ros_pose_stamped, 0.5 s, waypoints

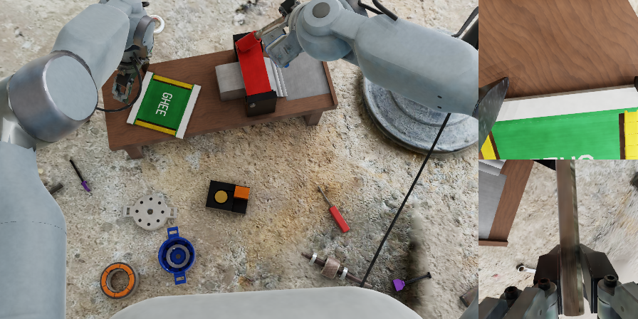R 682 -128 325, 61 7 -79, 63 55 54, 15. L 622 232 148, 2 11 -99, 89 -46 -4, 92. Camera 104 7 1197, 29 -2 -96, -5 -100 0
right_pose: {position: {x: 0.6823, y: -0.1281, z: 0.3248}, orientation: {x: 0.437, y: 0.838, z: 0.184, w: 0.270}}
right_gripper: {position: 0.0150}
left_pose: {position: {x: 0.6224, y: 0.2317, z: 0.1481}, orientation: {x: -0.854, y: -0.517, z: -0.036, w: 0.045}}
left_gripper: {position: 0.0921}

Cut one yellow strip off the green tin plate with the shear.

right_pose: {position: {x: 0.6822, y: -0.1280, z: 0.3250}, orientation: {x: 0.437, y: 0.838, z: 0.184, w: 0.269}}
right_gripper: {position: 0.0000}
left_pose: {position: {x: 0.6206, y: 0.1983, z: 0.1481}, orientation: {x: -0.930, y: -0.362, z: -0.041, w: 0.037}}
left_gripper: {position: 0.0914}
